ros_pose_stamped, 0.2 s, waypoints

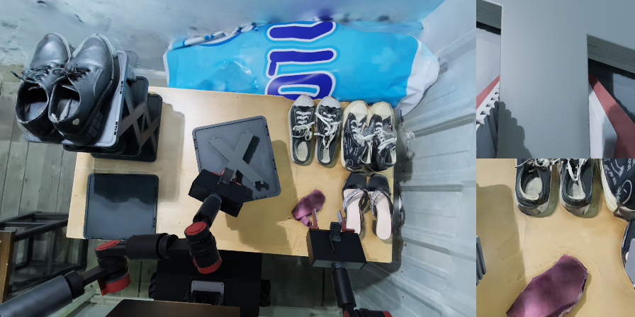R 310 -400 194, 78 1 -63, 0 -100 -1, 70. L 411 -91 204, 46 -17 -87, -36 -93 0, 32. Camera 374 -120 1038, 11 0 -99, 7 -100 0
right_pose: {position: {x: 0.3099, y: -0.3995, z: 0.1939}, orientation: {x: -0.903, y: 0.001, z: -0.430, w: 0.004}}
right_gripper: {position: 0.0700}
left_pose: {position: {x: 0.4107, y: -0.0910, z: 0.2038}, orientation: {x: 0.952, y: -0.176, z: 0.248, w: 0.044}}
left_gripper: {position: 0.0322}

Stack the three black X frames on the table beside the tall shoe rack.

right_pose: {position: {x: 0.3097, y: -0.3994, z: 0.1937}, orientation: {x: -0.903, y: 0.001, z: -0.430, w: 0.003}}
left_pose: {position: {x: 0.4109, y: -0.0908, z: 0.2114}, orientation: {x: 0.952, y: -0.174, z: 0.249, w: 0.045}}
left_gripper: {position: 0.0000}
